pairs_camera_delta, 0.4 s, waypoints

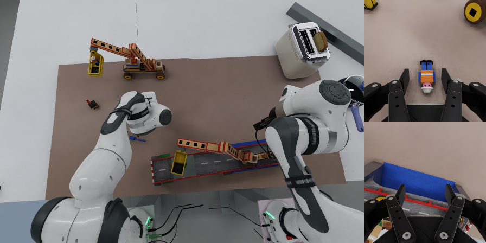R 347 9 716, -1 23 97, 91 -41 10, 67. L -264 -99 957, -58 -24 78, 57 -80 18, 54. Camera 934, 1 -23 -97

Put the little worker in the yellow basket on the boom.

R: position x=+0 y=+0 z=+0 grip=+1 | L: position x=+0 y=-1 z=-3 rotation rx=+0.2 ry=-0.4 rz=-0.2 grip=+1
